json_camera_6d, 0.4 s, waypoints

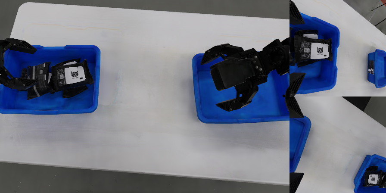R 162 -30 704, -41 20 89, -34 -94 6, 103. L -313 -87 810, 69 8 72, 19 94 -28, 94. Camera 883, 0 -35 -94
{"right": {"position": [0.162, -0.030, 0.704], "rotation": [-0.844, 0.278, -0.458, -0.340, -0.939, 0.058], "gripper": 0.103}, "left": {"position": [-0.313, -0.087, 0.810], "rotation": [0.700, -0.331, -0.633, 0.191, 0.941, -0.281], "gripper": 0.094}}

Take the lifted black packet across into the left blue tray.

{"done": true}
